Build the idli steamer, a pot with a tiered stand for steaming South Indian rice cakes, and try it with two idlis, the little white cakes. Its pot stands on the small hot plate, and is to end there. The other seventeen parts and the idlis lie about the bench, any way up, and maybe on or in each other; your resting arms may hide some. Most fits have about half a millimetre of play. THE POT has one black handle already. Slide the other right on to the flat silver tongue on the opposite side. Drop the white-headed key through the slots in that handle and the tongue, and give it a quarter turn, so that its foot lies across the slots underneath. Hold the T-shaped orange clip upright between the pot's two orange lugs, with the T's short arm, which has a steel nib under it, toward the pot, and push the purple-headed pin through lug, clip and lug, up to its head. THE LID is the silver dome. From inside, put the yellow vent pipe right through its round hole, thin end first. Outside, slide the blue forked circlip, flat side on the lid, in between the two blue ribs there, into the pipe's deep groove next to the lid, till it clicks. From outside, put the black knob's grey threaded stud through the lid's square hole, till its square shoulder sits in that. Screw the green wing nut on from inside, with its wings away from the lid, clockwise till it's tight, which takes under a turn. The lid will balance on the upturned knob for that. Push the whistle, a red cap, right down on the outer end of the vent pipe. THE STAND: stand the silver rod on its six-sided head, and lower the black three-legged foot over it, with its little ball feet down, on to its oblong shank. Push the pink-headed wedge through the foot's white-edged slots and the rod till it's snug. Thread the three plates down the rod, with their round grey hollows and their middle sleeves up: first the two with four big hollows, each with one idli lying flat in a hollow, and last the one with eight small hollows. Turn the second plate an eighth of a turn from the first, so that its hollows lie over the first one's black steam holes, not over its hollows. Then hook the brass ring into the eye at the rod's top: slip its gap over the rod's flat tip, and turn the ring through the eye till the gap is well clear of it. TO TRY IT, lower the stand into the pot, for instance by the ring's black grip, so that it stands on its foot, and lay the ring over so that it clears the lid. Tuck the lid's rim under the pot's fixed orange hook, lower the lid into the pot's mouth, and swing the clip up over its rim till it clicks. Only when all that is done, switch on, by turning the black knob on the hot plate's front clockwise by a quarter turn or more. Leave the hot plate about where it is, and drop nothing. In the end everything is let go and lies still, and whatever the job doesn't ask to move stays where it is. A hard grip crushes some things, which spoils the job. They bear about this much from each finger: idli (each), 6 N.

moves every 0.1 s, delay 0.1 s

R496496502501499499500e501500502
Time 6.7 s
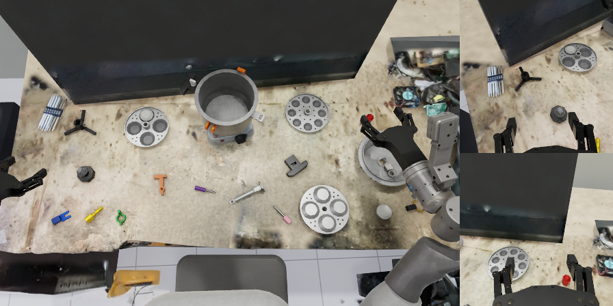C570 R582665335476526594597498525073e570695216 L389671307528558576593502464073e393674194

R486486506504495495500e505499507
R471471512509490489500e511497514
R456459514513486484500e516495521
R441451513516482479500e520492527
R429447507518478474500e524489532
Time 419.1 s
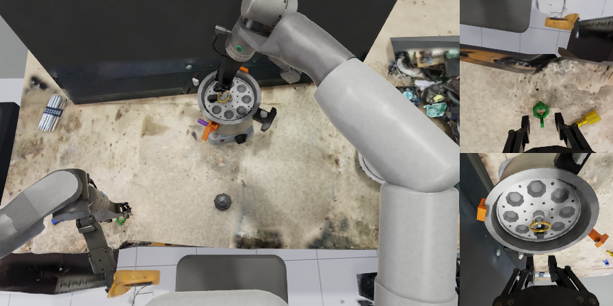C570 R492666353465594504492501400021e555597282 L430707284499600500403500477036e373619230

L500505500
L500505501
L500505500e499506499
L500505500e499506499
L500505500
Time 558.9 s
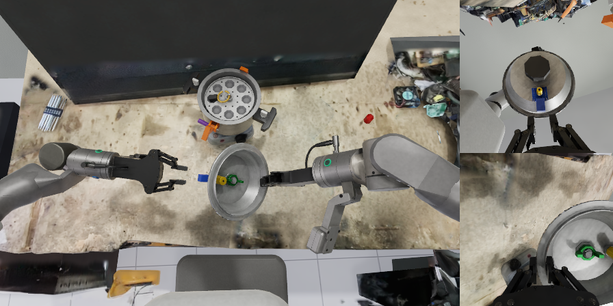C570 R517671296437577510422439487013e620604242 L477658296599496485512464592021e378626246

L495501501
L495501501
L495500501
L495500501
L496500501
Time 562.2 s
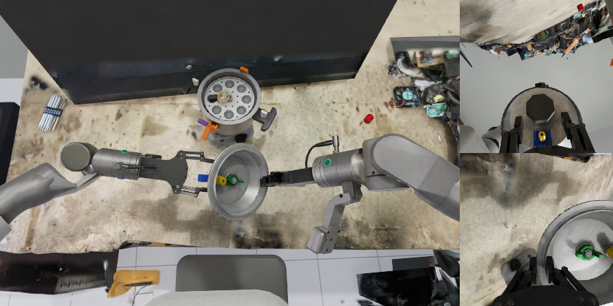C570 R517671296437577510422439487013e620604242 L490668299598519492514466593054e379629247

L506502498
L506503499
L506503499
L505502499
L504502498
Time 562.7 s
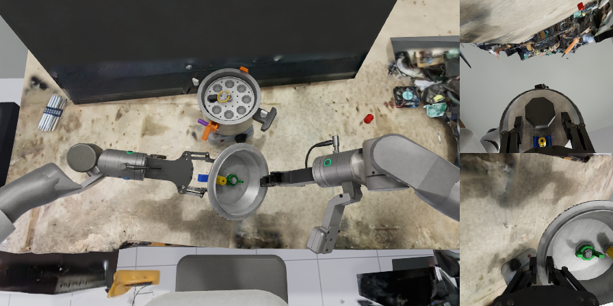C570 R517671296437577510422439487013e620604242 L493668299598519492514465593054e379629248

L504502498
L503502499
L503502499
L503503500
L504503499
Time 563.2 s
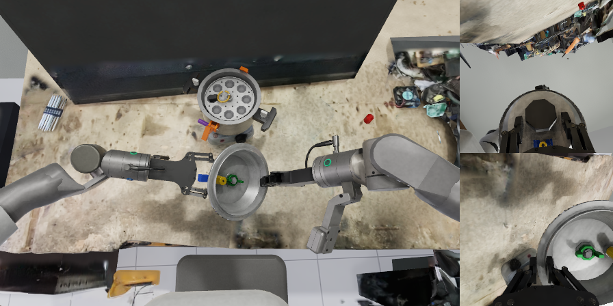C570 R517671296437577510422439487013e620604242 L495668298598519492514465593054e380629249

L504502499
L504502499
L504502499
L504502499
L504502499
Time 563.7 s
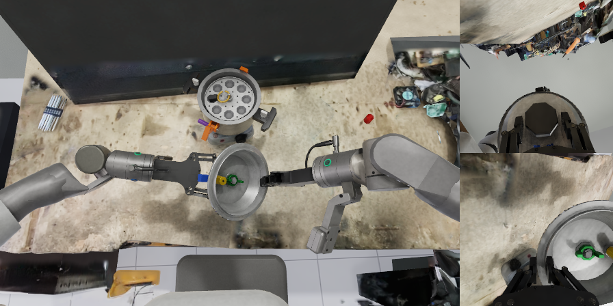C570 R517671296437577510422439487013e620604242 L497669298598519492514466593054e380629250

L502502499
L501502500
hold
hold
hold
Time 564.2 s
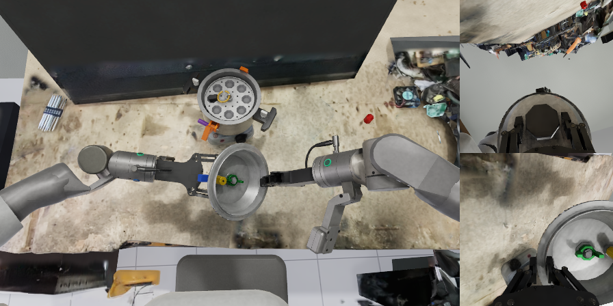C570 R517671296437577510422439487013e620604242 L498669298598519492514466593054e381629251

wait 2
L499501500500500500460
L499500500500500500460
L500500500500500500460
L500500500500500500460
L500500500500500500460
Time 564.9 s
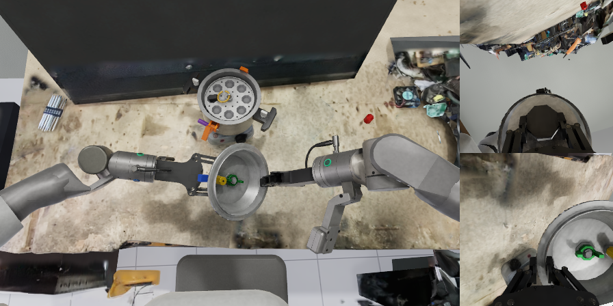C570 R517671296437577510422439487013e620604242 L498669298598519492514466593042e381630251

L500500500500500500460
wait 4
R500500500500500500514
R500500500500500500510
R500500500500500500507
hold
hold
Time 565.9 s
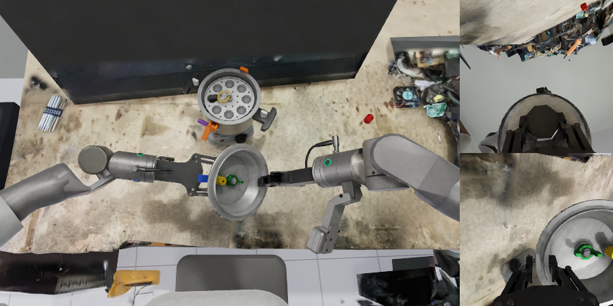C570 R517671296437577510422439487022e620604241 L497670298598519492514466593042e381630250

hold
R503497500
R506493499
R512486500
R516480499
R514483501
R510487504
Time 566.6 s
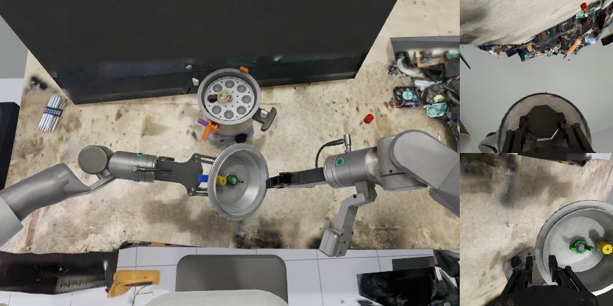C570 R522665294437578509422439487022e622605237 L498670298598519492514466593042e381630250

R506493503
R503497503
R502499503
R502500502
R501500502
R501500502
R501500502
R501500502
hold
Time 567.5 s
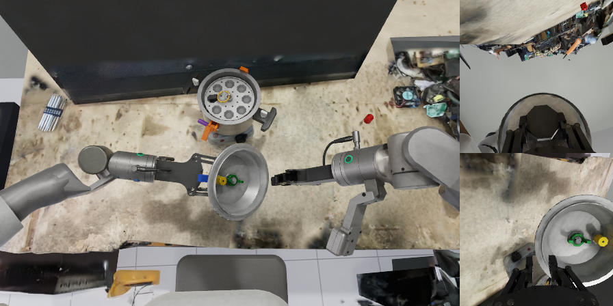C570 R523663294437577509422439487022e623606236 L498670298598519492514466593042e381630250

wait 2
R504503507500503499500e499500502
R515513527501509494500e497499507
R532526552502517488500e494498516
R548535569502524484500e491499524
R563542577502529480500e488502529
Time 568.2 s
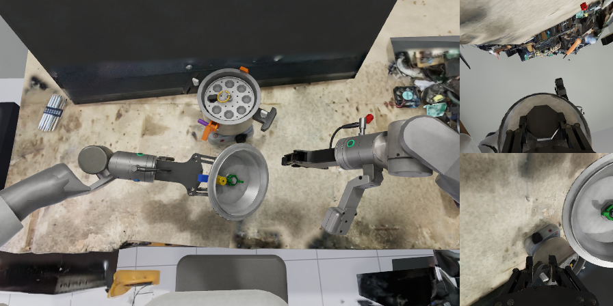C570 R536672314454585525413451505022e620606242 L498670298598519492514466593042e381630250

R575547576502532477500e485506534
R580548567501533477500e483511536
R580546553500533478500e482516536
R575543538499532479500e481519534
R565538523499529482500e481521530
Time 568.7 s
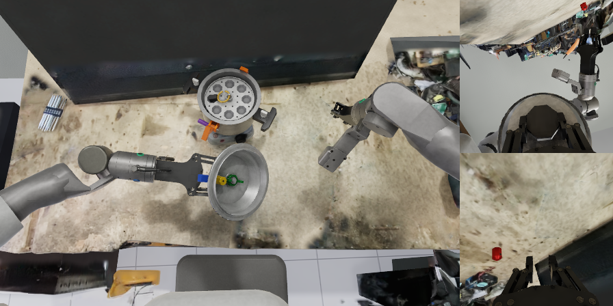C570 R578694347513591539419487557022e613611257 L498670298598519492514466593042e381630250

R551532512499524485500e484521523
R536525504499518489500e487518517
R518516501499511494500e491512511
R506507500499504498500e496505505
hold
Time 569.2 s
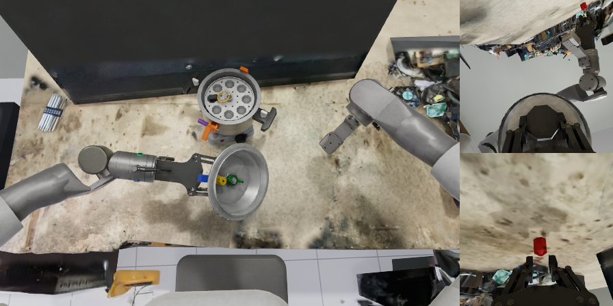C570 R595704350538587531438500578022e607618265 L498670298598519492514466593042e381630250

hold
hold
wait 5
R501502501500499500510
R502504502500498500510
R505508503500498499507
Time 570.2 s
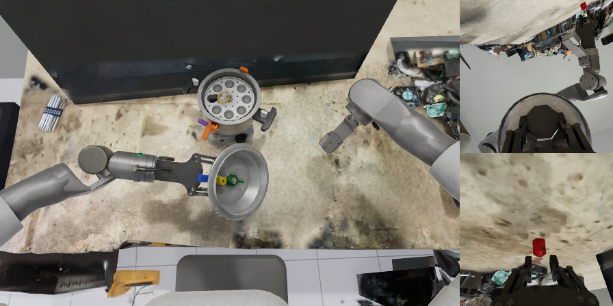C570 R594704351537587531436500577031e607618266 L498670298598519492514466593042e381630250

R507510503500498499500
R506510502e497495502
R505508502e496493503
R505504503
R504504503
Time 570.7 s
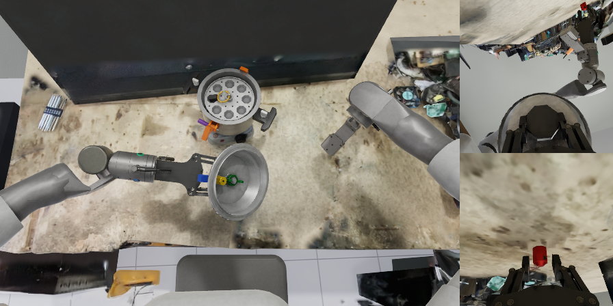C570 R597708352537587532435500576032e606618267 L498670298598519492514466593042e381630250

R504505502
R503505500
R502504500
R502505501
R502504500e498495502
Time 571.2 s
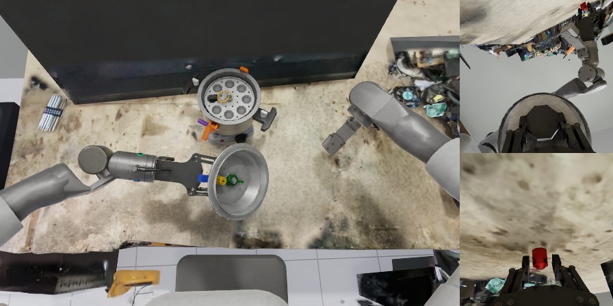C570 R597710353537587532435500576032e605618267 L498670298598519492514466593042e381630250

R502502499e498494501
R502498501
hold
hold
R501500500501499500468
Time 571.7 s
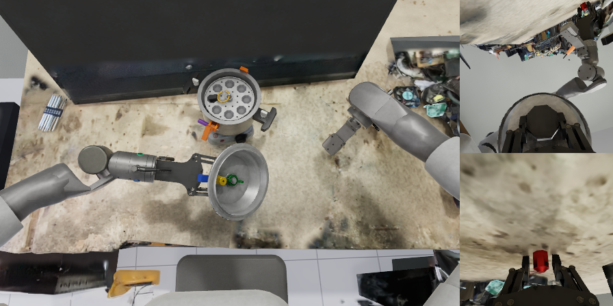C570 R598711353538587532435500576032e604617268 L498670298598519492514466593042e381630250

R500500500501499500468
R500500499500500500480
R499500499500500500480
R499500499500500500480
R499497499
R499494500
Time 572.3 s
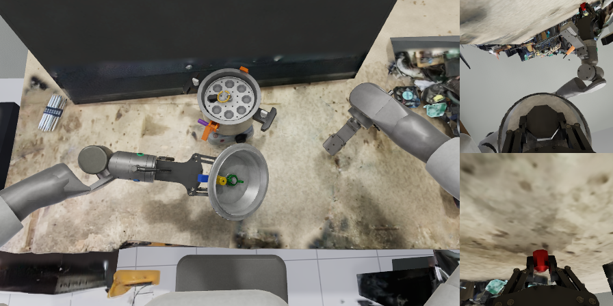C570 R598711353538587533435500576020e605617267 L498670298598519492514466593042e381630250

R500486500
R500479500
R500475501
R499476501
R499483501e499485498
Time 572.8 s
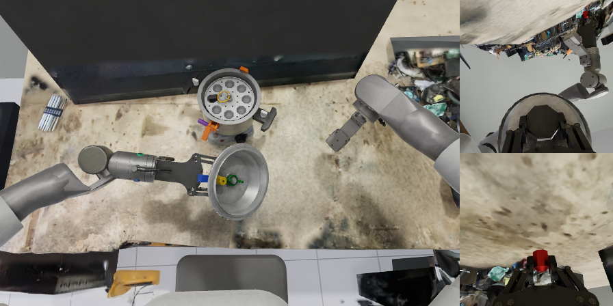C570 R598701353538587532435500576020e606613266 L498670298598519492514466593042e381630250

R499488501e497486499
R500494501
R499498500
hold
hold
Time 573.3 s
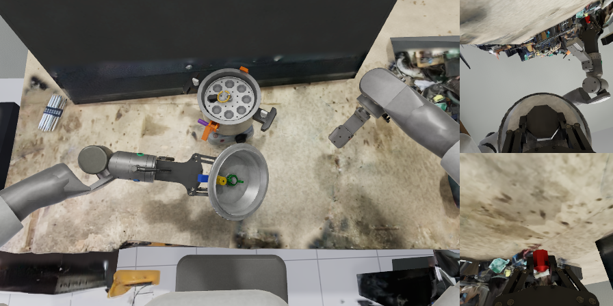C570 R598698353538587533435500576020e605610265 L498670298598519492514466593042e380629250

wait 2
L499498500497499501490
L498497500495498501490
L495494500491496502490
L494491500486494504490
L493489500485492504490
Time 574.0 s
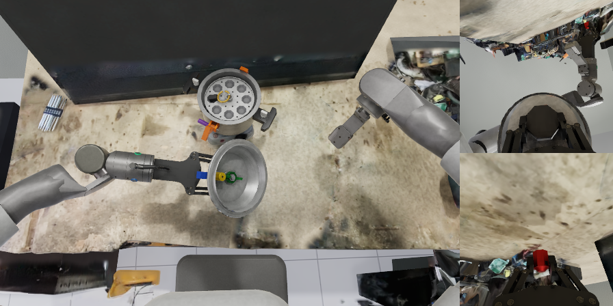C570 R598698353538587533435500576020e605610265 L496667298598521495509480598042e379628247

L493488500485492504490
L494488501484491504490
L494487502484491503490
L494488502485491503490
L494489502485491503490
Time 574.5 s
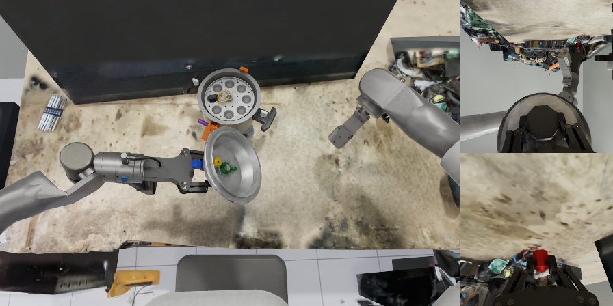C570 R598698353537587533435500576020e605610265 L493662299596528504493511599042e376625240

L495488502485491502490
L495488503485490502490
L496488503485490502490
L496488503485490502490
L496489503485490501490
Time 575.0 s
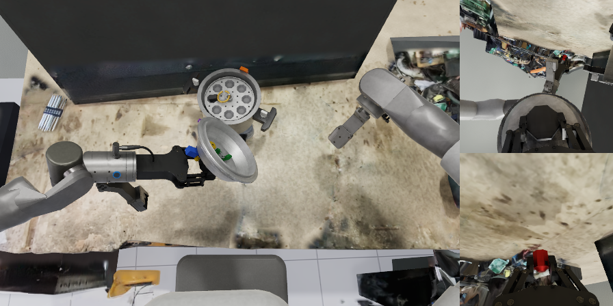C570 R598698353537587533435500576020e605610265 L491656301593533513474539589042e374624235

L496489504485490501490
L496489504486489501490
L497489504486489500490
L497490504486490500490
L497490505486489500490
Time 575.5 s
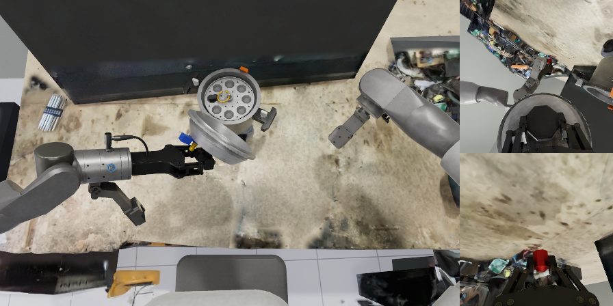C570 R598698353537587533435500576020e605610265 L489651304590539521458561567042e373623232

L497490505486489499490
L498491505487489499490
L498491506487488499490
L498490506487488499490
L499491506487488498490
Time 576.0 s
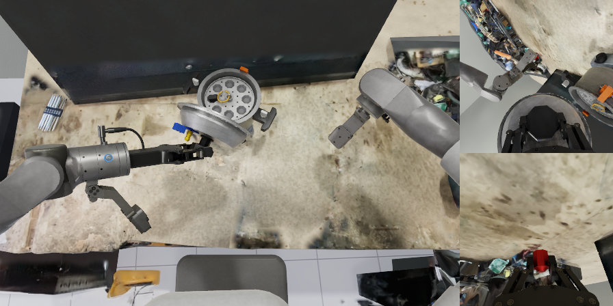C570 R598698353537587533435500576020e605610265 L488646307585544530448577537042e373621231

L500491507487488498490
L500492506487489498490
L500492507488488498490
L500492508488487497490
L501492507488488497490
